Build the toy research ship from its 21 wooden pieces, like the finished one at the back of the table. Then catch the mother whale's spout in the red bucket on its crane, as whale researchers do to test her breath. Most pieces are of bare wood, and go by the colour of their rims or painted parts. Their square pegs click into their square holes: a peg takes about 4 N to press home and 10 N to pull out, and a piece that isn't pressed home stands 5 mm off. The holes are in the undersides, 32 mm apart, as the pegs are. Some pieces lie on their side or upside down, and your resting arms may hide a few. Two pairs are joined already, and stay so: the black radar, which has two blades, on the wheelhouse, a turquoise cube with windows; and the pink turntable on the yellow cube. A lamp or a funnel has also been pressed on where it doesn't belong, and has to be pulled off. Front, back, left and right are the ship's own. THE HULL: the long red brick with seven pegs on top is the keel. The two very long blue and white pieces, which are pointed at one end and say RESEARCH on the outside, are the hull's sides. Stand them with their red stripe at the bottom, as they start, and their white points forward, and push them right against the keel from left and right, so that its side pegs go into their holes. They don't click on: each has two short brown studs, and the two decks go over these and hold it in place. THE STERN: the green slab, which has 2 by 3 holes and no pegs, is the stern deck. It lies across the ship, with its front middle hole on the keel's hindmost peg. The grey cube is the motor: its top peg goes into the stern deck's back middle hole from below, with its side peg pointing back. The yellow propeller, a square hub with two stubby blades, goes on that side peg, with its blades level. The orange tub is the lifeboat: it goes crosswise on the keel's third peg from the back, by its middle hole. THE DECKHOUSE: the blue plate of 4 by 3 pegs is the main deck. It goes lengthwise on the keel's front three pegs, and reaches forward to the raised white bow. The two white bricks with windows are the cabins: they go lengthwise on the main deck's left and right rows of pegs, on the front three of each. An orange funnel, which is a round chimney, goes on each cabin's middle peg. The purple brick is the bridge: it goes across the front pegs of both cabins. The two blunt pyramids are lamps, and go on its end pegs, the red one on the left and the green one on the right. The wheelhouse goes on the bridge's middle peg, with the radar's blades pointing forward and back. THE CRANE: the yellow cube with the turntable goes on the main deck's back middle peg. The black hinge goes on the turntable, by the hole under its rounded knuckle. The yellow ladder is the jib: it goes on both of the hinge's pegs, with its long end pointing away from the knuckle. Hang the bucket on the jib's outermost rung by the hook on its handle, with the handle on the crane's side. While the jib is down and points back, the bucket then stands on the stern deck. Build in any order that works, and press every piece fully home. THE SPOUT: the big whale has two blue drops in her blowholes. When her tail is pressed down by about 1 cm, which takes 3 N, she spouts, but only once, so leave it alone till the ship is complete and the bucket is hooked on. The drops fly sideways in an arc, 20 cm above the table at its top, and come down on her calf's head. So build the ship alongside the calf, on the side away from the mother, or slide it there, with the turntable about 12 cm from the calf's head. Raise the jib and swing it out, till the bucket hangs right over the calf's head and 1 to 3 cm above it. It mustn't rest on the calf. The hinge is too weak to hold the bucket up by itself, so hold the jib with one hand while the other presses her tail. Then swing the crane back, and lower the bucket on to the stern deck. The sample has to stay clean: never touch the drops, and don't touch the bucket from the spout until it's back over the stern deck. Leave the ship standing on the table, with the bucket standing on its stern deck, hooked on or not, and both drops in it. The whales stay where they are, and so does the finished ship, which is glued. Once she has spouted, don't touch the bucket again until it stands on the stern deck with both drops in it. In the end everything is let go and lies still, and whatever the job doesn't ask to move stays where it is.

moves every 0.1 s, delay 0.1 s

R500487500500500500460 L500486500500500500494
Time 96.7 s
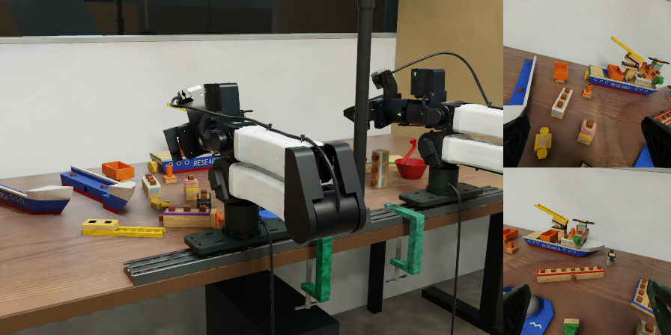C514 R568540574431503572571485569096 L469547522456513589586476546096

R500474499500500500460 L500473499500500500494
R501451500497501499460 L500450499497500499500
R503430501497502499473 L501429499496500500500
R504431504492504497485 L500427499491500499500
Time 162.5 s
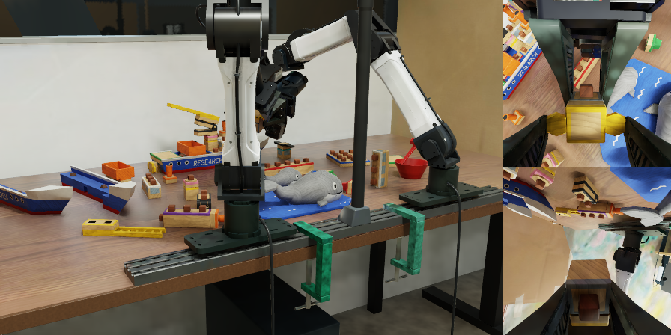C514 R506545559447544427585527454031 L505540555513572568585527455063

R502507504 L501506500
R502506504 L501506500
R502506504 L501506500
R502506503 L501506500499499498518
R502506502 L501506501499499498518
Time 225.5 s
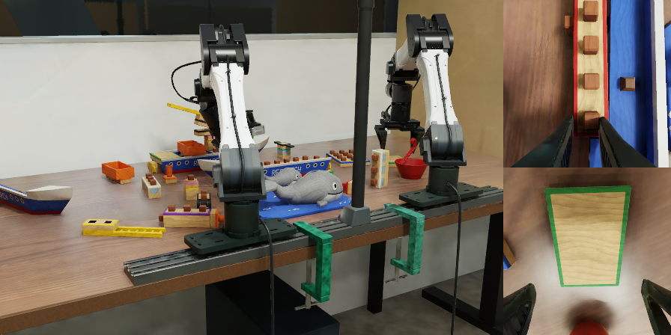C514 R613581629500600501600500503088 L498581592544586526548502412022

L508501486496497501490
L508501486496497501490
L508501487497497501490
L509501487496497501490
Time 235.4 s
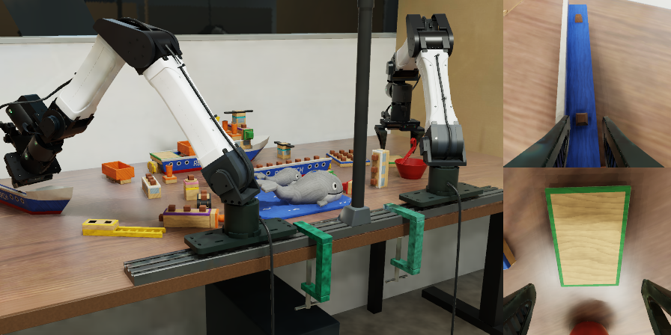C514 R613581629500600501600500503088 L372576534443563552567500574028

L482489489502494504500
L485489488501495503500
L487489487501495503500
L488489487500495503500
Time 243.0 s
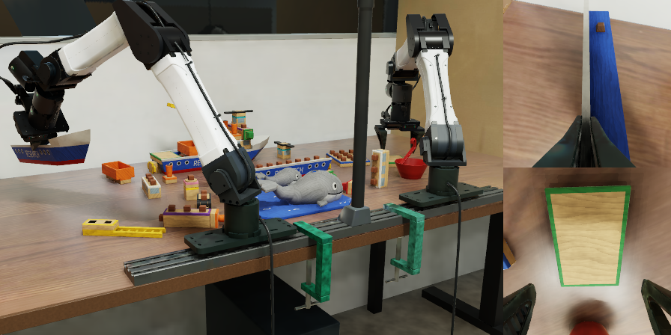C514 R613581629500600501600500503088 L379555546457573554578499563007

L530423519507514510493
L521430516507511510493
L533424517507514510493
L524431514507512510493
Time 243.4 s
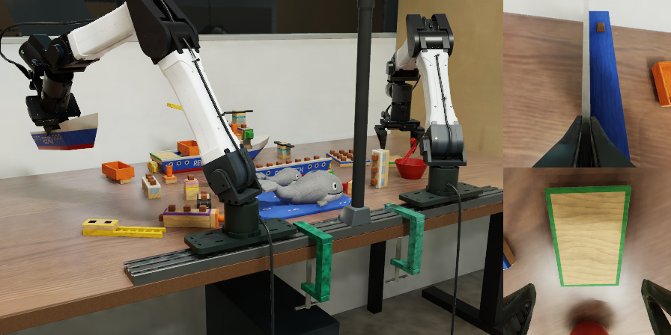C514 R613581629500600501600500503088 L385549550462573557583499556007

L535425515507514509493
L525433512508511510493
L538429513508514509493
L548424514508517508493
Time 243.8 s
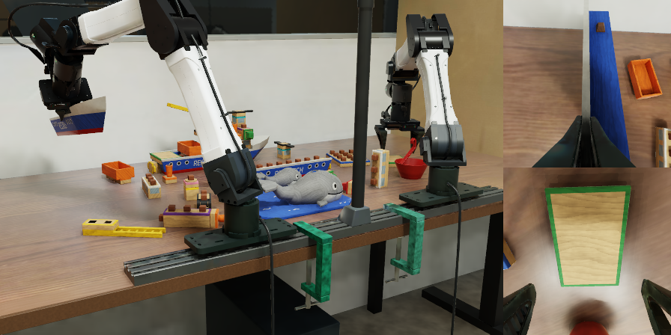C514 R613581629500600501600500503088 L393540553468574560588499548007

L540432512508515508493
L538433516510516510493
L539440514509516509493
L545446514507518507493
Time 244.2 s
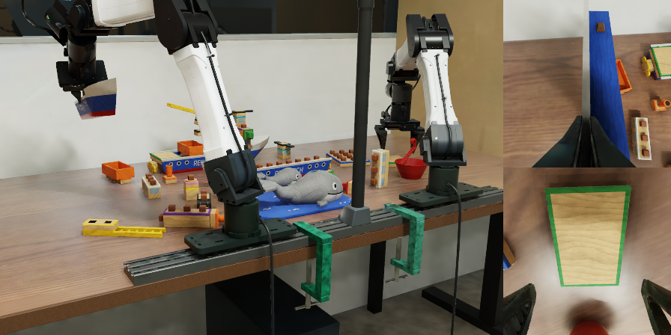C514 R613581629500600501600500503088 L404531556476573563593499537007

L536449513508515507493
L537449515509516508493
L540451516509518507493
L545453518508519506493
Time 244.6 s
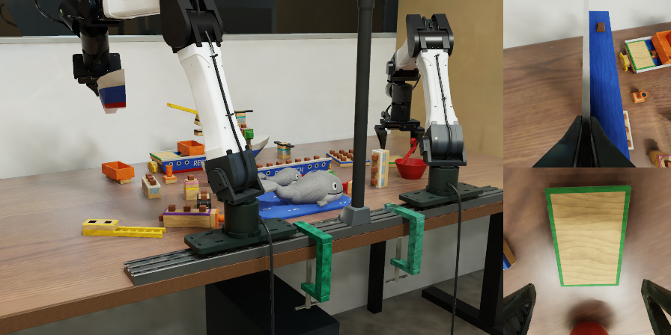C514 R613581629500600501600500503088 L414528560485575565597499525007

L548455522509522506493
L548459523509523505493
L544464521509521505493
L544469521509521504493
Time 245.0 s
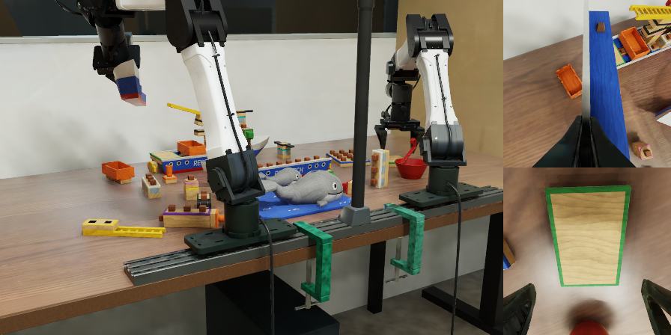C514 R613581629500600501600500503088 L427523567497574567600499506007

L545475521508522502493
L543477519507521501493
L543480521508522501493
L545484520507522500493
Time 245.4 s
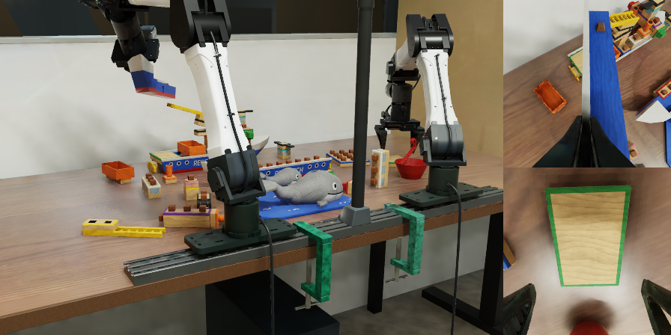C514 R613581629500600501600500503088 L439520573508573568599500487007

L543485518507521500493
L544487519508521499493
L544488521508521499493
L543490520508521498493
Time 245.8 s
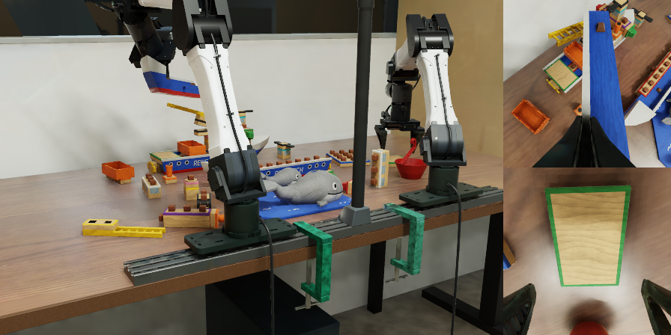C514 R613581629500600501600500503088 L451521579521573565595500469007

L542495523508520498493
L540499524508520497493
L539502525508519497493
L529496518508515497493
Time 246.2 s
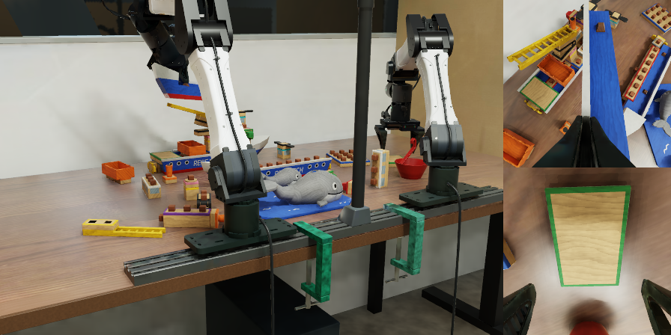C514 R613581629500600501600500503088 L462525586534572561588499453007

L526498518508513497493
L525499521509513498493
L529504526509514497493
L526502519507512497493
